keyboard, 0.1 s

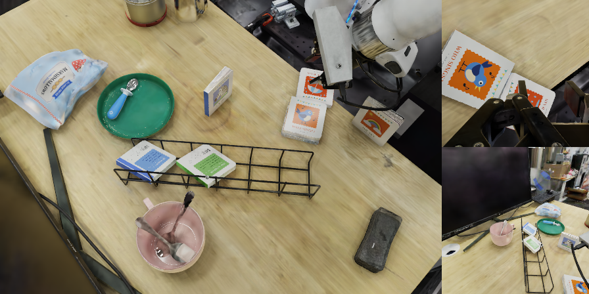R 207 638 516, -36 88 30, -18 -38 91, 45. Camera 757, 0 89 45, 100 0 0

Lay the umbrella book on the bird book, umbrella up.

> d8 f2 w5 i2 q3 j2 x1
